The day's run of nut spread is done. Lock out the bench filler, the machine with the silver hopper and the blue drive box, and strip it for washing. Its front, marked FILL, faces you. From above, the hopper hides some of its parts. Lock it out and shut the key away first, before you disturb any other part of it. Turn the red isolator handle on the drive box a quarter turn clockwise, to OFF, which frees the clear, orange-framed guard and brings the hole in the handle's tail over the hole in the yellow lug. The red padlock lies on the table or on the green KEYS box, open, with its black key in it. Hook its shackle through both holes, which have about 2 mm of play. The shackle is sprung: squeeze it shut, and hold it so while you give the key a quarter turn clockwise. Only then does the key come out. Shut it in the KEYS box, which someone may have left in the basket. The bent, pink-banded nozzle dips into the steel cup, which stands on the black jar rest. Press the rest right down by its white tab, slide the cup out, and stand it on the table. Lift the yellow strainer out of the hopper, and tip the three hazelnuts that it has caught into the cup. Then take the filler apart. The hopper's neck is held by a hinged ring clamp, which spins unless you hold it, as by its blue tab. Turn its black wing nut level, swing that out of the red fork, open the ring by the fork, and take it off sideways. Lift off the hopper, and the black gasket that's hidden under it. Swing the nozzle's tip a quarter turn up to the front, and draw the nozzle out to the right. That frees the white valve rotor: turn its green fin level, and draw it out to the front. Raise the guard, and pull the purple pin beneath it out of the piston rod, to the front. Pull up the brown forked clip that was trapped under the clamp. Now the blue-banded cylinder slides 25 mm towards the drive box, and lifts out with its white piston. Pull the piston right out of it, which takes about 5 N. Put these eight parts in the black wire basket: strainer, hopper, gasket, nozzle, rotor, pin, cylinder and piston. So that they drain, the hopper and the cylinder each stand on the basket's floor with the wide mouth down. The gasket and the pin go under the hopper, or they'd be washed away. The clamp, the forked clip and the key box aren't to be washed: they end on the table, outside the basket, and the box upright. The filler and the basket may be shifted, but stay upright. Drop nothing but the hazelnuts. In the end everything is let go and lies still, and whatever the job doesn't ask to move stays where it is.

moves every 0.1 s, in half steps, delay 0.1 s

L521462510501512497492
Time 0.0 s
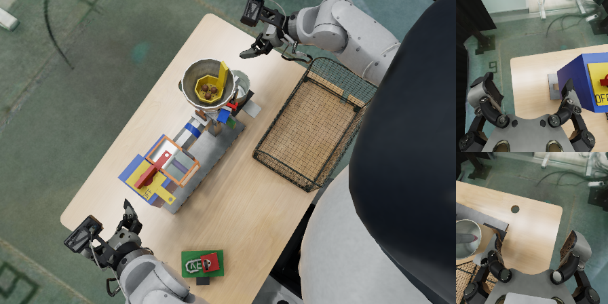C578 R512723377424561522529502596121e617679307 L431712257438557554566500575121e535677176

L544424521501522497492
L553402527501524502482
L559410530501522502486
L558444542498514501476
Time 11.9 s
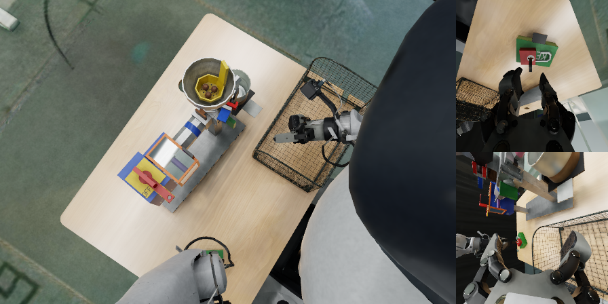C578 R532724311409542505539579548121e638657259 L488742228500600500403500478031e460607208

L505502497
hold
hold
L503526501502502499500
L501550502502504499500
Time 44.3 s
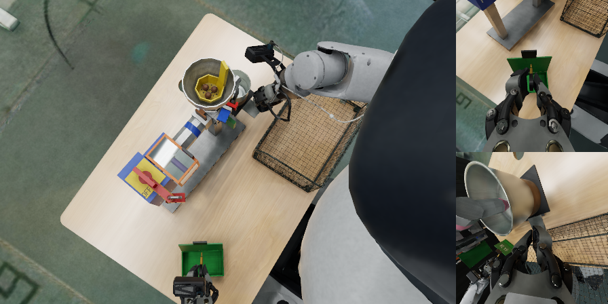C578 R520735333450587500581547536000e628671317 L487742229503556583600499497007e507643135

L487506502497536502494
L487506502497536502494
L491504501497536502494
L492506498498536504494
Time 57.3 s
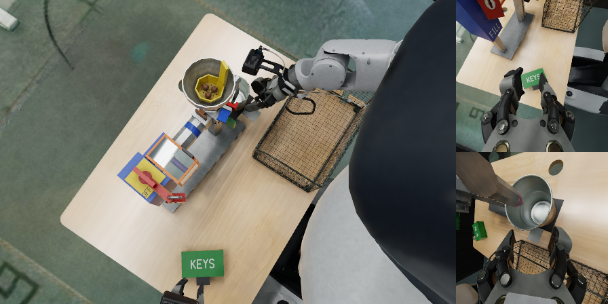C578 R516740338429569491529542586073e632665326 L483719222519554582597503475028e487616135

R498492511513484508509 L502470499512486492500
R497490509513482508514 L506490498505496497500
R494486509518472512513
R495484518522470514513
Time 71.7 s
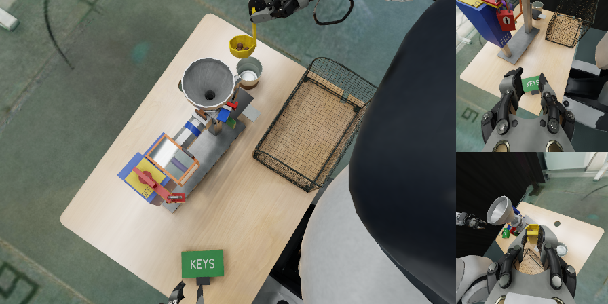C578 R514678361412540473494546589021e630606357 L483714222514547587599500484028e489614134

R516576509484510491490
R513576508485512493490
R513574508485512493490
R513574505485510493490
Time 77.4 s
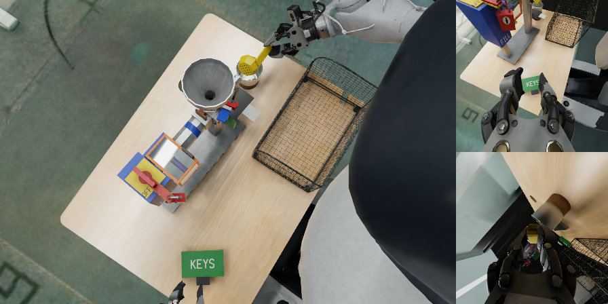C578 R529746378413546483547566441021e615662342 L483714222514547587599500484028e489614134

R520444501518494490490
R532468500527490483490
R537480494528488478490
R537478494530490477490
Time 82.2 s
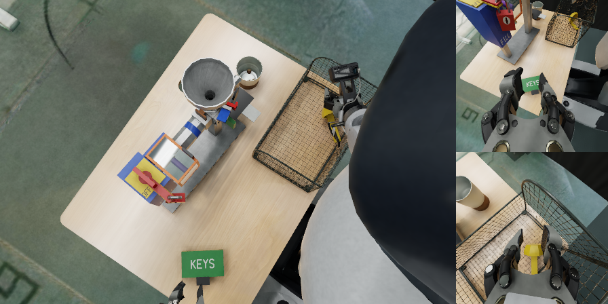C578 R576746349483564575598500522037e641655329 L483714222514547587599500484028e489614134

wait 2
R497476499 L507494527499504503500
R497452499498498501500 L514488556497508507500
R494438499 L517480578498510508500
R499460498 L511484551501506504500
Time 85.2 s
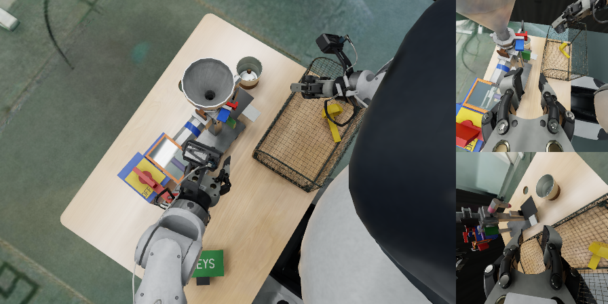C578 R544720339428563528569566530037e635623353 L499695293534551579593497462028e474644166

R479488498492494510500 L493508546504502499500
R468482493487492516500 L488520557507504503500
R464480493486490519500 L487522570508506502500
R479488498494494512500 L494514541504504499500e508524540
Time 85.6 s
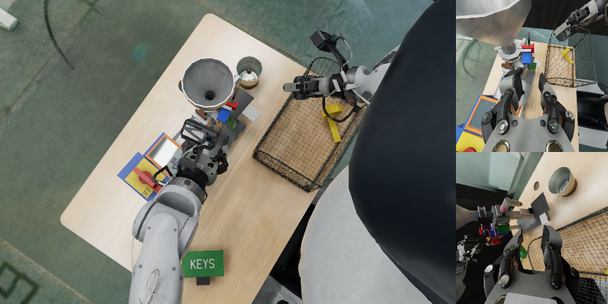C578 R538717337420558518560575527037e635622354 L498697304536548580592499460028e474648175

R471484496489494515500 L496506515e507514514
R455476487480488524500
R444470490479486529500
R444470490479488529500
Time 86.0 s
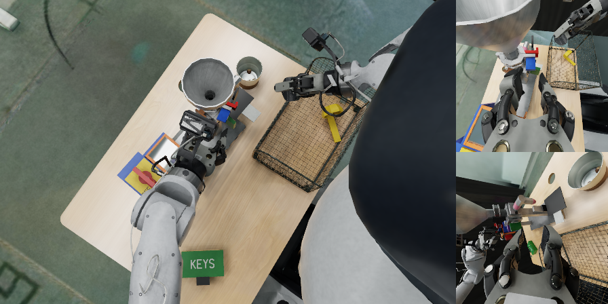C578 R531713335412547506547585522037e635624353 L498698308537547580591499459028e474651180

R448472492479490526500
R455476495481492522500
R463480496486494519500
R477488499492496510500
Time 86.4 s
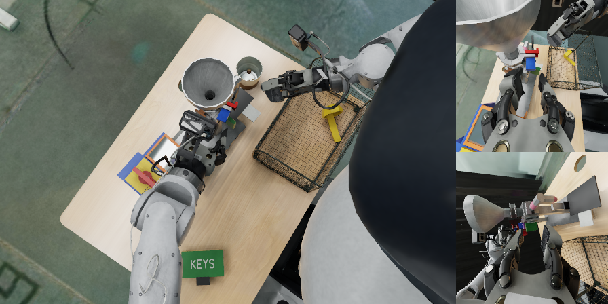C578 R522708333405532493531594512037e636631350 L498698308537547580591499459028e474651180

R482492498494496509500
R481490496492496510500
R482490498492498510500
R483490497493498507500
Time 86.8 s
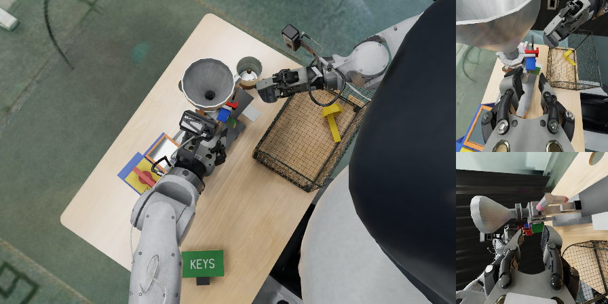C578 R518706332404525489524597508037e636636348 L498698308537547580591499459028e474651180

R485492496493496507500
R485490496494496509500
R486492497496498508500
R491496497496498505500
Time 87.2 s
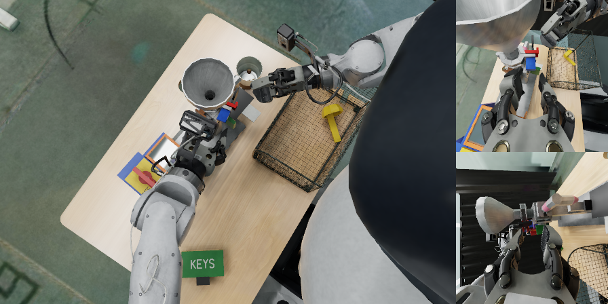C578 R515704331403519486518598504037e636639347 L498698308537547580591499459028e474651180

R494498499
hold
hold
hold
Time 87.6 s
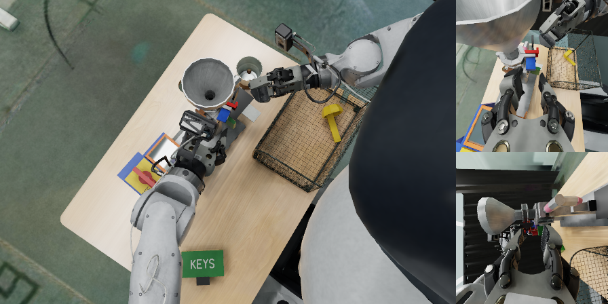C578 R514704331403517485517599503037e636641346 L498698308537547580591499459028e475651180

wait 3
L506508515
L509512528
L513512530
L507510517
L506508513
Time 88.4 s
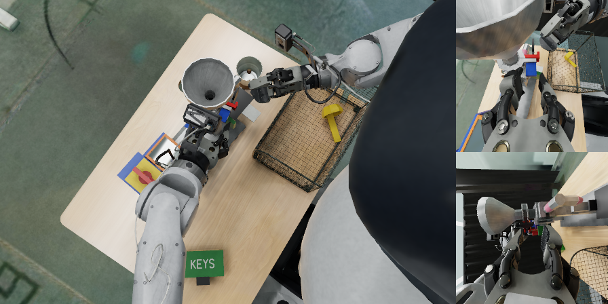C578 R514704331403517485517599503037e636641346 L499700312537547580591499459028e475653184

L505508514
L507508514
L504504509
L501502504501500502471
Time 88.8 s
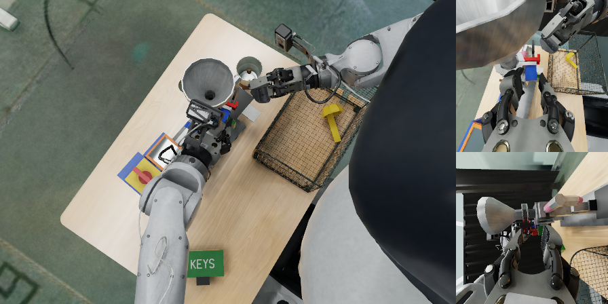C578 R514704331403517485517599503037e636641346 L500702314537547580591499459028e476654186

L498500501501500502471
L500500500500500500478
L500500500500500500478
L500500500500500500478
L502500503500488500490
L506500508500476500490
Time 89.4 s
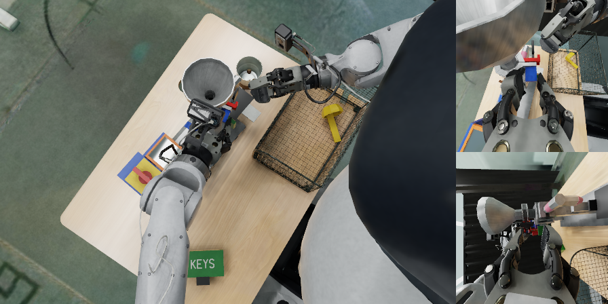C578 R514704331403517485517599503037e636641346 L501702315536547581592500460022e476654186

L508500509500472500490
L508500509500470500490
L505500504500482500490
hold
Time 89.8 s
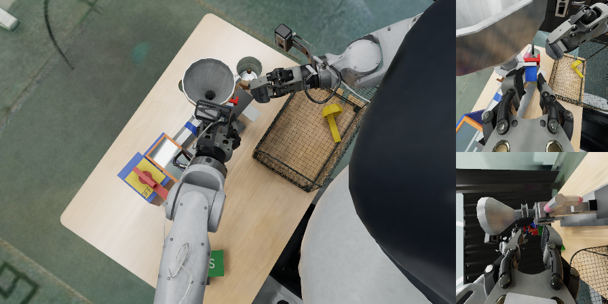C578 R514704331403517485517599503037e636641346 L502702317520547586597500477022e480657185

hold
hold
R486500500500494500500
R472500502499488503500
R466496507499490503500
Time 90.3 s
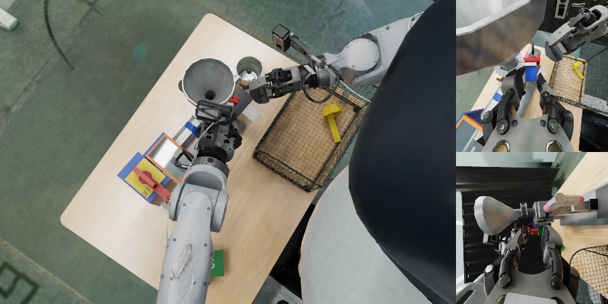C578 R513704331403517481517599503037e635642346 L502702317519547586598500478022e480658184

R467498506501492502500
R472498502501494502500
R476498504498494501500
R480498502499490506494
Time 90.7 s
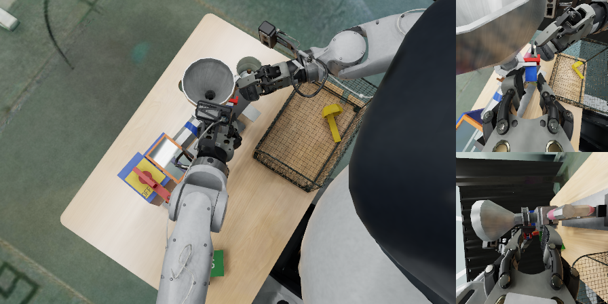C578 R507704331404516476516599504037e632647345 L502702317519547586598500478022e480658184

R481494504498488508494
R486496505498492508494
R489496505497490509487
R491496501495486511488
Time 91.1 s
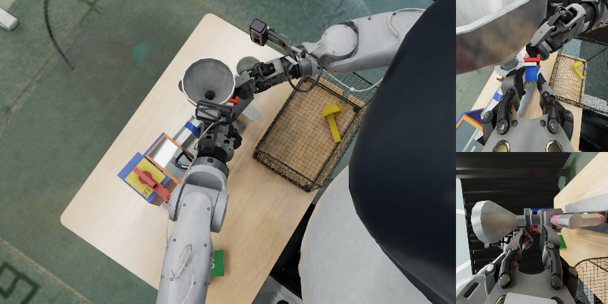C578 R504703332406511468510599504029e629651344 L502702317519547586598500478022e480658184

R491492501496486512487
R494488499496486512488
R497492499497492507490
R497494502499498503492
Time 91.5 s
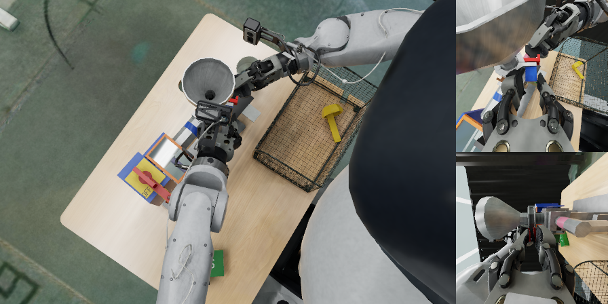C578 R503701331409503458503600501011e625654344 L502702317519547586598500478022e480658184

R498498501500500500494
R498498501500500500495
R500498500500500500495
hold
R500498500501500502504
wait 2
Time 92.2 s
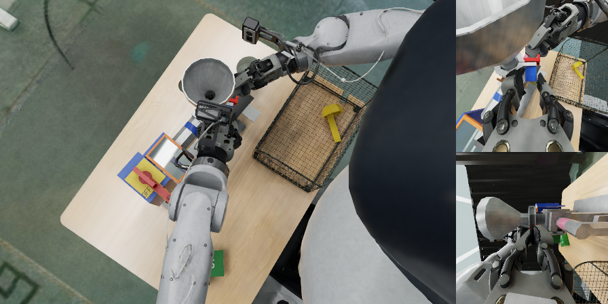C578 R503701331409503458502600502005e625655344 L502702317519547586598500478022e480658184

hold
R514498495500506500500
R528498491498512501500
R536500485500520500500
R536500482500528500500
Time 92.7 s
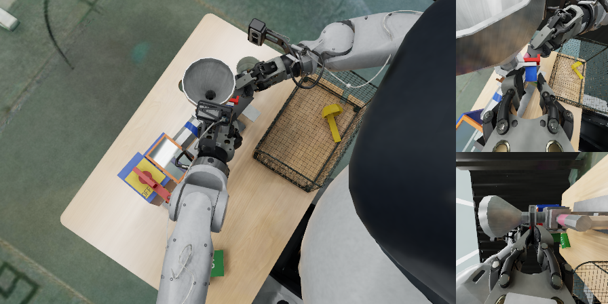C578 R506701330407502464502600501006e628653343 L503702317520547586598499478022e480658184

R524500486499518498500
R520502486499518498500
R518500490500528500500
R515500490497520499500
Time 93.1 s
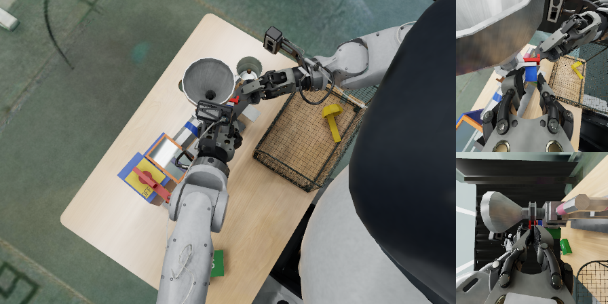C578 R509701328402502481502600502005e634650341 L503702317520547586598499478022e480658184

R512502489497516499500
R512502492500522500500
R512502489497522499500
R511502488497522499500
